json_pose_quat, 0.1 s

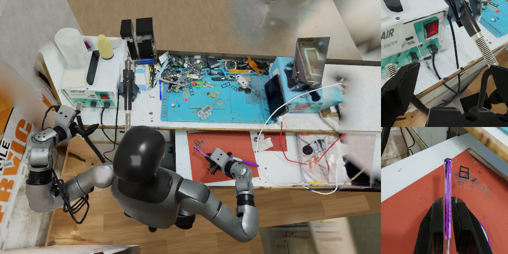R 174 -157 38, 29 78 -55, 94 -34 0, 8. L 156 287 206, 76 -28 -59, -33 -94 1, 82. Camera -58 -142 1021, 32 8 -94, 26 -97 0
{"right": {"position": [0.174, -0.157, 0.038], "rotation": [0.270, -0.721, -0.506, -0.390], "gripper": 0.008}, "left": {"position": [0.156, 0.287, 0.206], "rotation": [0.083, 0.879, -0.148, 0.446], "gripper": 0.082}}

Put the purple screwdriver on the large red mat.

{"right": {"position": [0.167, -0.164, 0.025], "rotation": [0.272, -0.723, -0.513, -0.375], "gripper": 0.004}}
